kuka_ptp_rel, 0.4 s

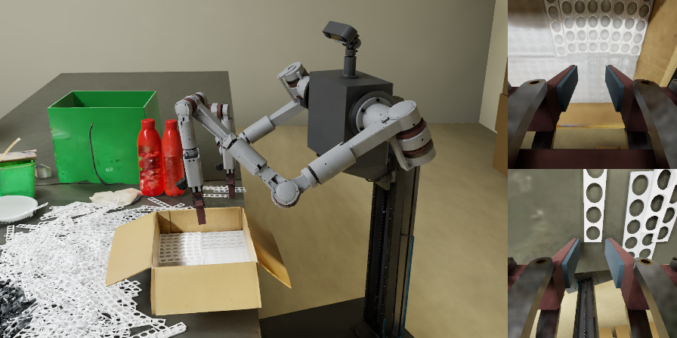R joints 146 -76 -122 -105 60 142 80, 339 -226 19, -6 -4 -100, -35 -93 6, 30. L joints -150 -93 125 -77 -41 132 -35, 573 227 152, -12 2 -99, -22 -97 1, 34. Camera 941 1678 839, -32 -88 -34, -94 34 0

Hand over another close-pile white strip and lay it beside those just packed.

R: PTP_REL {A1 -0.15, A2 0.58, A3 0.38, A4 -0.73, A5 -0.33, A6 -0.64, A7 0.13}
R: GRIP(31.1)
L: GRIP(34.7)
